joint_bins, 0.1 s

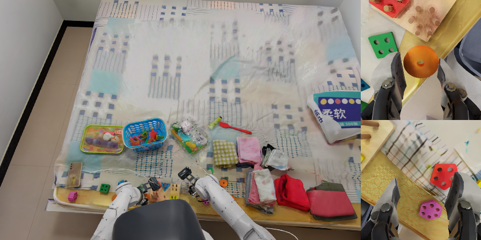R joints -82 -61 50 -88 -64 -2 62, 363 -137 65, 24 19 -95, 61 -79 -1, 63. L joints 93 -79 -64 -88 87 -39 -61, 313 128 83, 12 -24 -96, -89 -46 0, 43. Camera 55 -38 1428, 47 -3 -88, -6 -100 0

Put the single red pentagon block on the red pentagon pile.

127 126 133 131 128 137 129 126 118 124 138 137 132 117 131 74
